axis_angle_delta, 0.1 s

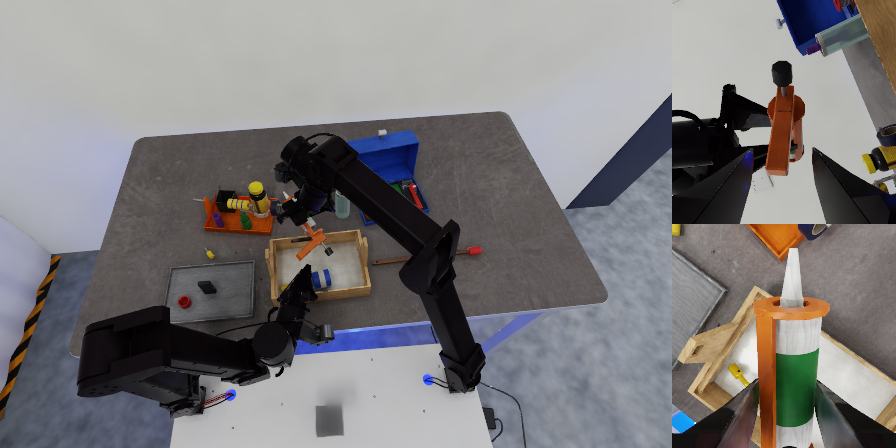R 344 29 201, 13 29 -95, 60 -78 -16, 34. L 212 32 185, 95 -31 2, 15 38 -91, 37. Camera -127 -16 881, 55 -4 -83, -8 -100 -1

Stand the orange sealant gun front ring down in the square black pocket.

right position: -0.1 -0.2 0.5; rotation: 0.14 -0.29 -0.95 3.6; gripper: 0.0
left position: 0.5 -0.6 0.0; rotation: -0.30 -0.13 -0.94 0.7; gripper: 3.9
